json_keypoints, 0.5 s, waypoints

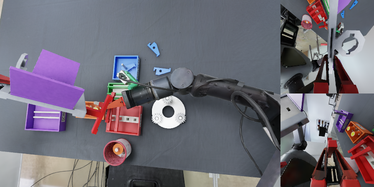R 322 -27 205, -28 95 -11, 19 -6 -98, 12. L 344 85 441, -18 -67 -72, 86 -46 21, 12. Camera 297 -210 676, 13 19 -97, 1 -98 -19
{"right": {"points": [355.5, -141.2, 218.3, 318.5, -25.9, 220.7, 324.5, -27.8, 189.3]}, "left": {"points": [366.4, 165.2, 527.5, 358.0, 78.0, 444.0, 330.5, 92.8, 437.4]}}

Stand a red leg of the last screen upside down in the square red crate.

{"right": {"points": [358.5, -125.2, 256.6, 309.6, -30.4, 200.7, 309.9, -41.9, 184.4]}, "left": {"points": [366.3, 165.0, 527.6, 352.8, 80.5, 442.9, 335.6, 89.7, 438.8]}}
